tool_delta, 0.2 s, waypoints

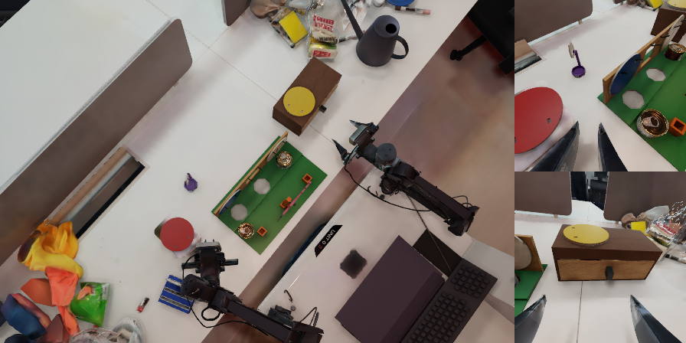R 300 1380 481, -69 24 69, 68 -12 72, 88. L -150 1349 99, -9 49 86, 100 5 8, 19. Camera 1498, 0 97 24, 100 0 0

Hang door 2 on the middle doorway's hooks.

R500500500 L515512525479501509501
